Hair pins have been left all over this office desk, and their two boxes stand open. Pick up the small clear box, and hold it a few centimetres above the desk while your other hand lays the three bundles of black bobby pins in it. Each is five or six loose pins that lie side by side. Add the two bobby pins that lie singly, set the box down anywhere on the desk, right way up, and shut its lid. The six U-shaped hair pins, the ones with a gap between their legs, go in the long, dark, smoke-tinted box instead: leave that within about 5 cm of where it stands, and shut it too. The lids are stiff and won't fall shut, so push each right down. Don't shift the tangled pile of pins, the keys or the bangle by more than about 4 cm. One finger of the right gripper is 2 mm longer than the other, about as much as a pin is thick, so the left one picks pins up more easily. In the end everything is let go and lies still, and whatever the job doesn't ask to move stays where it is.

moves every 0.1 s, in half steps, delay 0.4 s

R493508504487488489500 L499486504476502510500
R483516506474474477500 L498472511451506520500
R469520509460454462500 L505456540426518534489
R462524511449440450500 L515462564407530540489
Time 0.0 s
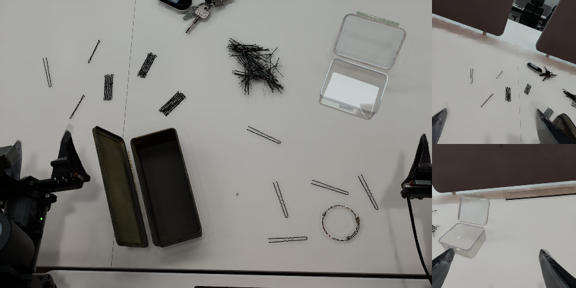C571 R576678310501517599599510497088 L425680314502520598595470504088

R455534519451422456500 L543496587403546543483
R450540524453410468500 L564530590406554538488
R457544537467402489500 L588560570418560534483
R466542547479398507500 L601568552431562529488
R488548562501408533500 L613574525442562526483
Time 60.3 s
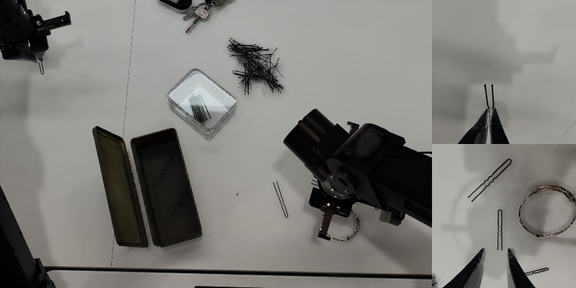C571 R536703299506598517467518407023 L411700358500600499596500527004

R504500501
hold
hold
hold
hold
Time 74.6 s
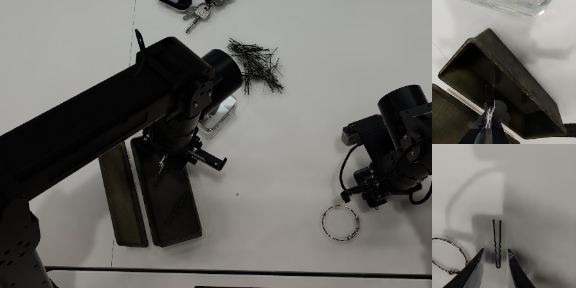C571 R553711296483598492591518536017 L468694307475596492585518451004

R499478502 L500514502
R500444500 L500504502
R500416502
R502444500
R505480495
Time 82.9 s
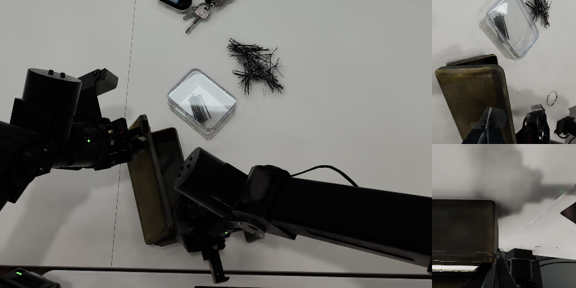C571 R474702278445583486525500403002 L463682310549583527585448504000

R514482507502502500515
R528464514
R543450519
R552448521
R574462526501500498509 L514514505
R590472532501500498509 L530528507
R597478535501500498512 L535540510
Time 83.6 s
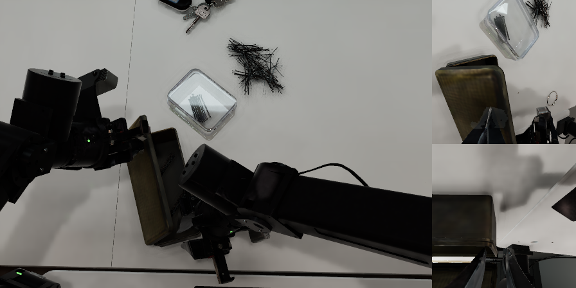C571 R477697278445582485525499403022 L463682310549583527585448504000

R590478534504498499508 L531544511
R565486522502496500507 L526548513
R544492512 L523550511
R522498505 L514540509
R511500504 L508530506
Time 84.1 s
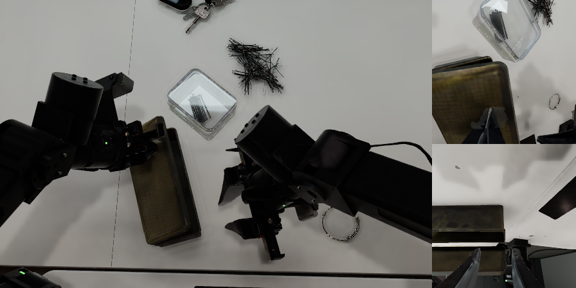C571 R495688285445582486523499403035 L468687311549583526585448504000

R504500501 L501518504
R504500501 L495516497
R505500503 L492516492495498505500
R505502503 L492516492495498505500
R503502503 L490516492493498506500
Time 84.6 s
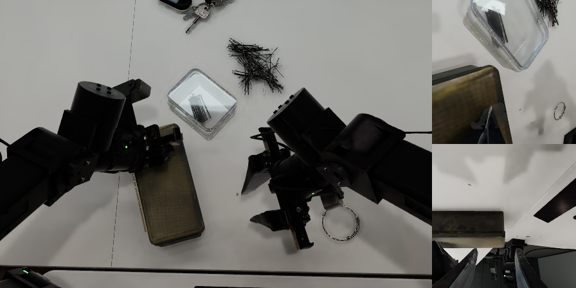C571 R501687287445582484525499403039 L472695313551581528584446503000

L490516492493500506500
L491516490493500506500
L491516490494500508500
L491516490496500507500
L489516490496500507500
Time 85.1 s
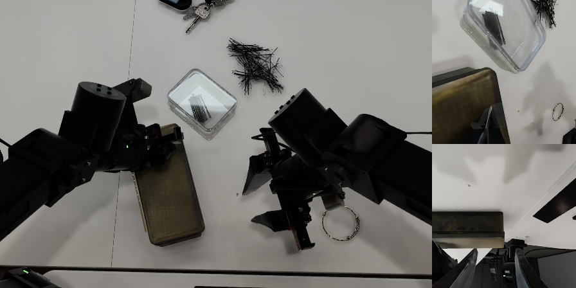C571 R502687287445582484525499403039 L473695314552580529583445503000

L489516490496498507500
L489486490496500507500
L488456491495500505500
L468430487497500503514
L456414488500502500514
L437422478498502500530
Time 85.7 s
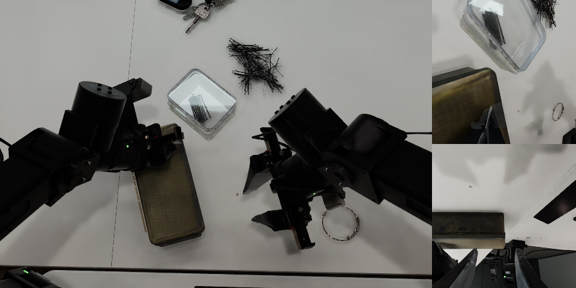C571 R502687287445582485525499403039 L473695313551581528584446503000

L428434472498504499520
L443454474498506499518
L464466480500506498509
L487480487499506496500
L499488494501504496500
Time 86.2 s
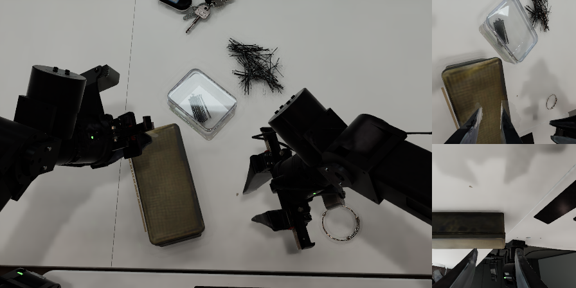C571 R502687287445582485525499403039 L461680311548583528585448506026

L506492499501504496500
L506492501
L506492501
L506492501
L504494501
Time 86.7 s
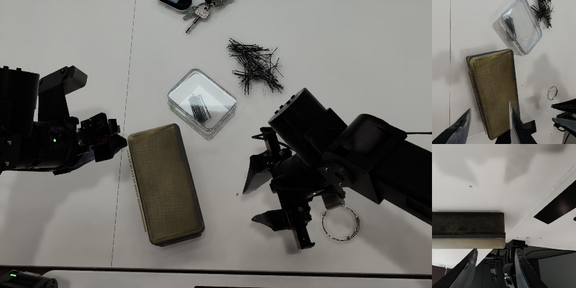C571 R502687287445582485525499403039 L454675308548584527586449506039

L502496500
hold
hold
hold
hold
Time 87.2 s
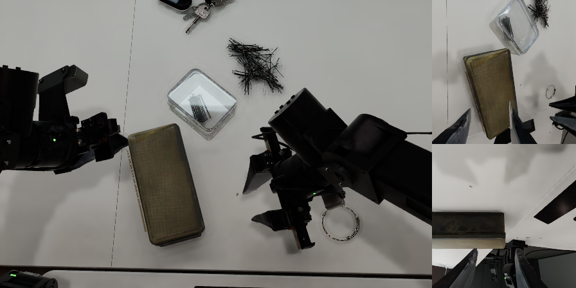C571 R502687287445582485525499403039 L455674308550583526585448505039

hold
hold
hold
hold
hold
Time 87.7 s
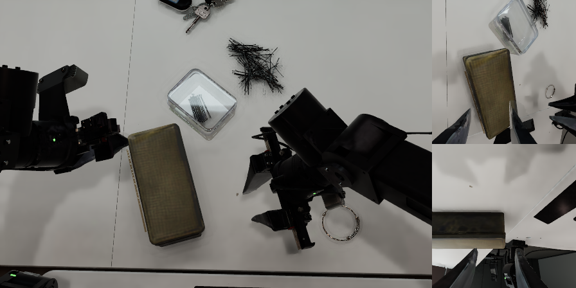C571 R502687287445582485525499403039 L455674308550583526585447504039

hold
hold
hold
hold
hold
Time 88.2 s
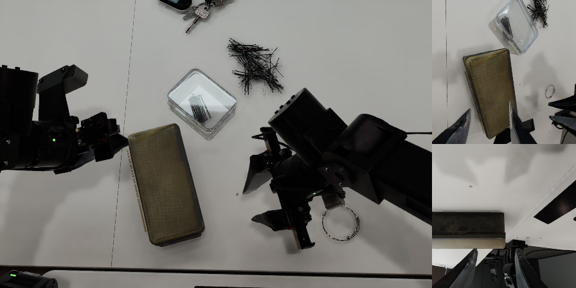C571 R502687287445582485525499403039 L455674308550583526585447504039

done
